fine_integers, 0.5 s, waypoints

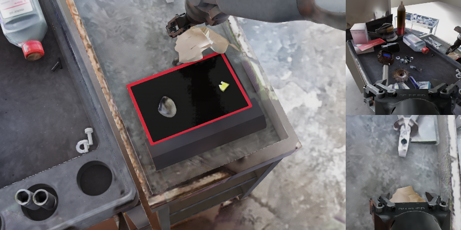R 632 -119 -171, 24 6 -97, 22 -98 0, 83. L 291 455 174, 73 -33 -59, -38 -92 5, 102. Camera 79 25 865, 31 -6 -95, -18 -98 0
63184,-11940,-17051,-30659,-3425,-3917,8347,29146,45542,17418,25826,-4775,12868,10180

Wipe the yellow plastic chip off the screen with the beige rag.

62860,-12245,-17529,-30694,-3435,-3967,4126,29146,45542,17418,25826,-4775,12868,10180
